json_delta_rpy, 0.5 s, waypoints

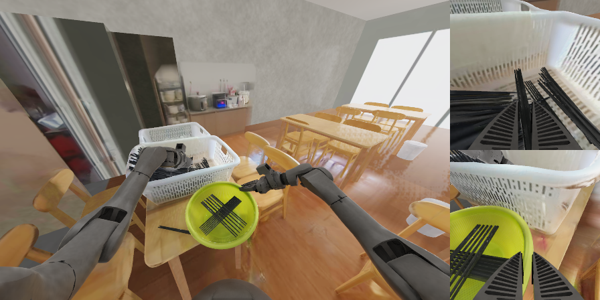R 583 -59 106, 35 72 -60, 85 -52 -13, 16. L 769 286 144, 75 -1 -66, -1 -100 0, 21. Base. Camera 48 26 672, 86 2 -51, 1 -100 -1

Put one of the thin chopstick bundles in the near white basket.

{"right": {"position": {"x": 0.0, "y": 0.2, "z": 0.0}, "grip": 0.10}, "left": {"position": {"x": 12.3, "y": 2.3, "z": -48.2}, "rotation": {"roll": 0.1, "pitch": 5.5, "yaw": 1.0}, "grip": 0.09}}
